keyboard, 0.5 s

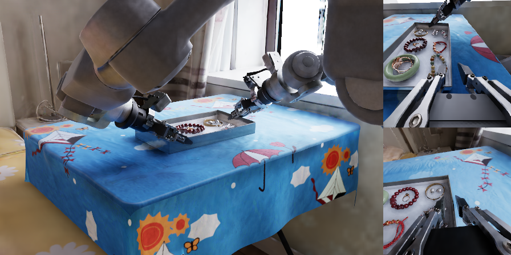R 131 311 1143, -47 59 65, 81 0 58, 28. L -14 311 922, 70 50 50, 58 0 -81, 29. Camera 340, 0 29 96, 100 0 0

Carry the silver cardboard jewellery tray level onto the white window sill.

R> f1 x8 L> a1 x9
